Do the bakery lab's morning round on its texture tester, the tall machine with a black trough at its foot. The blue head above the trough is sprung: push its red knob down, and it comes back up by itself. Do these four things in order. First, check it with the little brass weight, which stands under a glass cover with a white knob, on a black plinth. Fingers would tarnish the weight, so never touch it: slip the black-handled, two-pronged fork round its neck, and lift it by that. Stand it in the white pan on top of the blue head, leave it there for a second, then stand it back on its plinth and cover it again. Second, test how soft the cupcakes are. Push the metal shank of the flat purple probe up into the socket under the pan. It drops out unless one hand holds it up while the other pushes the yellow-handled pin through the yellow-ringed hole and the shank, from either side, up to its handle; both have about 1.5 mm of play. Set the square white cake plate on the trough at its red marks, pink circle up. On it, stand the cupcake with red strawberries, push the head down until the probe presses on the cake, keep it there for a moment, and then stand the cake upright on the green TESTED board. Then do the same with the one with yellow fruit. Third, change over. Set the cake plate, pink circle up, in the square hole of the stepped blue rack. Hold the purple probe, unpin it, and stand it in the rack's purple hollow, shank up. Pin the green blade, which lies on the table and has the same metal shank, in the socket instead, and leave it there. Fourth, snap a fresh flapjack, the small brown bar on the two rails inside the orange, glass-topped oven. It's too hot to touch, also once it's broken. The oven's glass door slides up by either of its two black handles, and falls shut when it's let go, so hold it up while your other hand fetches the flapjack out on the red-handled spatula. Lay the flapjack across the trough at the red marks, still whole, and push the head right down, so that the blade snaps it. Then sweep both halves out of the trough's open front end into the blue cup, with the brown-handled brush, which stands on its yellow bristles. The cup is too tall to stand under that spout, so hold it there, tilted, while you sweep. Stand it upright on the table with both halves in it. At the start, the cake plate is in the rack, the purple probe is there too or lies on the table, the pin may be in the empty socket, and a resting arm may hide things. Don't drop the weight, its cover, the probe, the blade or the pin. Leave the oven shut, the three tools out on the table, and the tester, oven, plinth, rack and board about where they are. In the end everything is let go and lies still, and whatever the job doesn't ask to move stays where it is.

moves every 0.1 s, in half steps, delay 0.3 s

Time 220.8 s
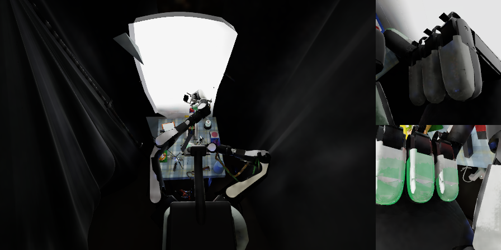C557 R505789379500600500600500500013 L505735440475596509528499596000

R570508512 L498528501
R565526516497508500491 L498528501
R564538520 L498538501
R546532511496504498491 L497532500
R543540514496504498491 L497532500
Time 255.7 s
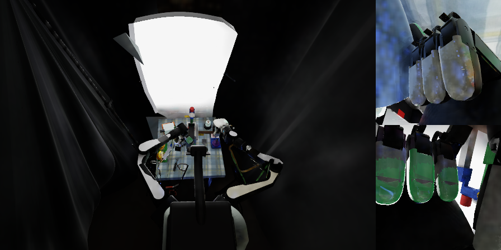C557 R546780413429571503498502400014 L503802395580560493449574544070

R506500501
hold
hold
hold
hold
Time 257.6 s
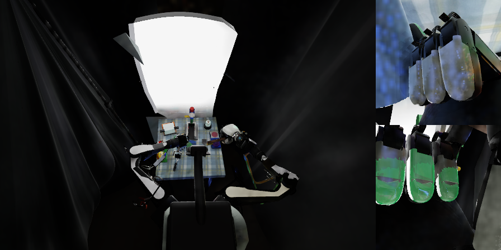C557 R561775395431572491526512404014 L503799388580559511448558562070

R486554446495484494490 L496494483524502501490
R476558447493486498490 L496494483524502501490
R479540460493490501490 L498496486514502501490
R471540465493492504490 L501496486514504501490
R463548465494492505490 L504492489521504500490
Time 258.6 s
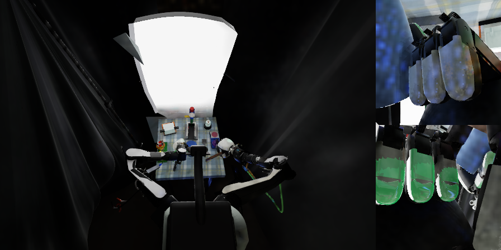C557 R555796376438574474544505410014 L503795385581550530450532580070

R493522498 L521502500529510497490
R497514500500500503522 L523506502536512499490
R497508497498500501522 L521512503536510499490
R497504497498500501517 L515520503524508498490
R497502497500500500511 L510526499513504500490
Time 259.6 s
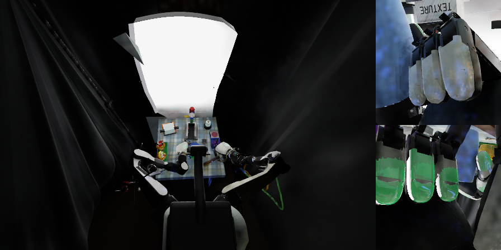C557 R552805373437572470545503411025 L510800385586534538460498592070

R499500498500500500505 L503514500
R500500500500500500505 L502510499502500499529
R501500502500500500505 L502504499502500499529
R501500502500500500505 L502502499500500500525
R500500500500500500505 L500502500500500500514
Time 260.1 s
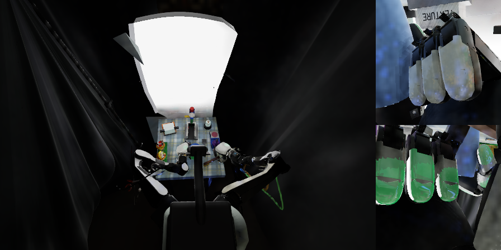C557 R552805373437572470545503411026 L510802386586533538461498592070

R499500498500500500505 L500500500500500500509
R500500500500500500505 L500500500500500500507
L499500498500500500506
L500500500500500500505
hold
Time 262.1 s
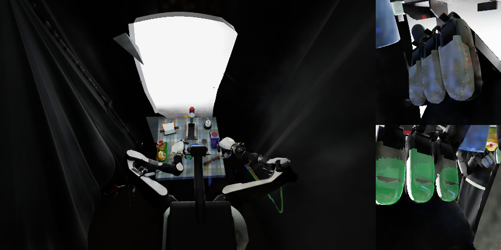C557 R557791376437571470545503411026 L502791382586533539460497592089

L492486499
L496492498
L499496498
hold
hold
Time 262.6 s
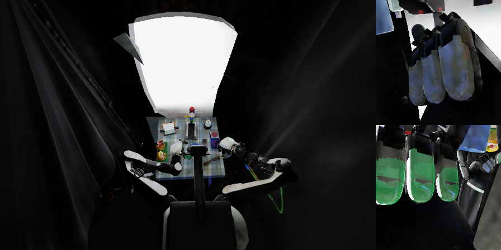C557 R558791376437572470545503411026 L500788381586533539460497592089

hold
R495484509504502502500
R491466523511504504500
R472450544517504504500
R459442560519506505500
R444462557510502497500
R432486546501498489500
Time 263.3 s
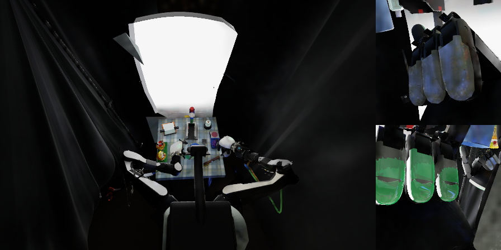C557 R555788378436572474544506410026 L500787381586533539460497592089

R445500531498496488500
R443512519494494484500
R443526516490492472500
R445528515486490465500
R439524512489486465500
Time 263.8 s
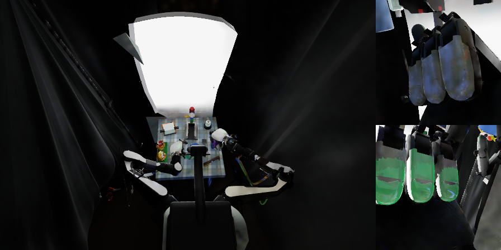C557 R544782389440577478544509411026 L500787381586533539460497592089

R448518507487488466500
R458514506489490462500
R464504507492492462500
R468498506494492461500
R473490505494492461500
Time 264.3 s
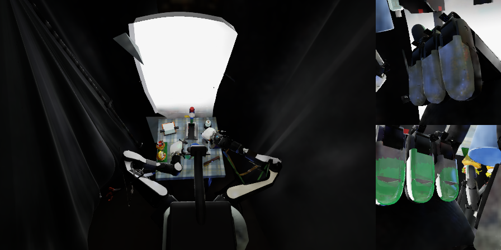C557 R535788392471589466549484414026 L500787381586533539460497592089

R477486504495492460500
R481478503496494461500
R484472500498496460500
R489464496498498460500
R491460492498498460500
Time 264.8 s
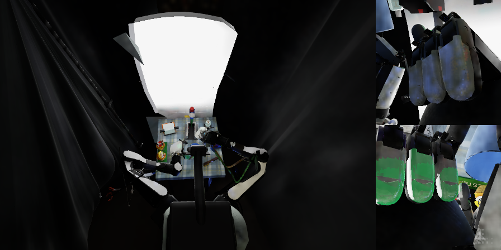C557 R532786393500592462545466418026 L500787381586533539460497592090

R491454486498500460500
R493450485498500460500
R495448481498500460500
R496448477499502462500
R494468484499500477500
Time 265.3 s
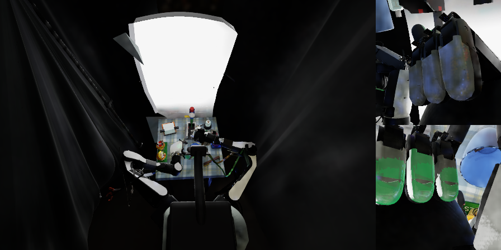C557 R532777391531586460531451419026 L500787381586533539460497592090

R492488494501498492500
R496500501
hold
hold
hold
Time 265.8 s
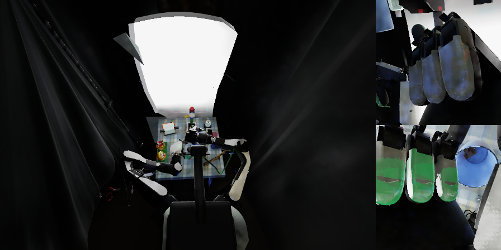C557 R531769388548578460521446419026 L500787381586533539460497592090

hold
hold
hold
hold
hold
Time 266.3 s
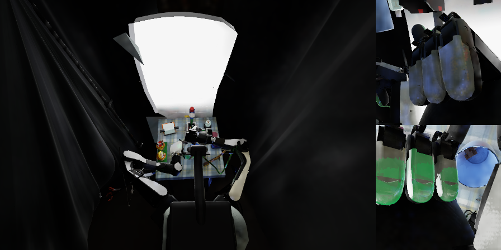C557 R531769388548578460521446419026 L500787381586533539460497592090

hold
hold
hold
hold
hold
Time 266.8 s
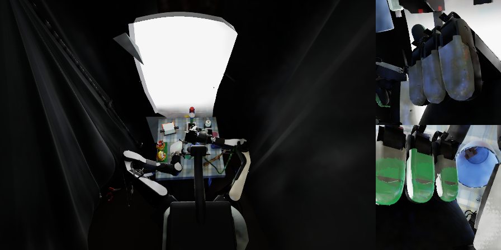C557 R531769388548578460521446419026 L500787381586533539460497592090

done
